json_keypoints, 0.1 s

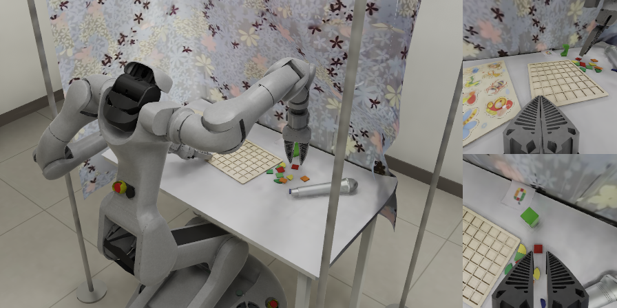R 615 -99 43, 14 5 -99, 39 -92 1, 32. L 451 194 19, 75 -25 -61, -32 -95 0, 0. Camera -855 -990 1234, 64 52 -56, 63 -77 0
{"right": {"points": [598.5, -104.4, 161.9, 605.3, -75.0, 42.9, 625.3, -122.8, 43.5]}, "left": {"points": [360.6, 224.6, 92.4, 447.7, 184.8, 19.4, 454.0, 203.7, 19.4]}}

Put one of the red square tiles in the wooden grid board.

{"right": {"points": [596.0, -103.0, 160.0, 601.2, -72.6, 41.0, 621.8, -121.9, 41.3]}, "left": {"points": [360.6, 224.5, 92.5, 447.7, 184.9, 19.4, 454.0, 203.8, 19.4]}}
